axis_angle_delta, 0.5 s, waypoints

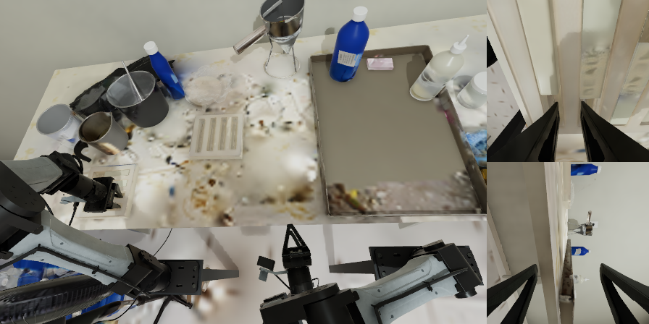R 93 -28 25, 100 8 -3, 3 1 100, 89. L 224 507 25, 0 -1 -100, 100 -4 0, 32. Camera -2 4 695, 43 12 -90, -4 -99 -15

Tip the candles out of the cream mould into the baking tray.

right position: 0.0 0.0 0.0; rotation: 0.48 0.83 0.30 0.5; gripper: 8.8
left position: 0.0 -0.3 3.3; rotation: -0.22 0.97 0.09 0.3; gripper: 0.0
